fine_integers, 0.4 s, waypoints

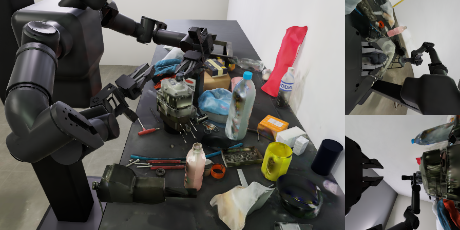R 265 -58 330, 62 68 38, -74 68 -1, 24. L 381 109 234, -50 -78 -38, -83 56 -4, 36. Camera 397 -849 692, -5 82 -57, 100 6 0
26518,-5820,32979,-4926,11060,7256,2366,38081,10907,23436,9218,-17987,6769,3590

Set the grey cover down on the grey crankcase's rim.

26523,-5841,32936,-4929,11126,7232,2436,37999,10639,22578,9085,-17968,6875,0
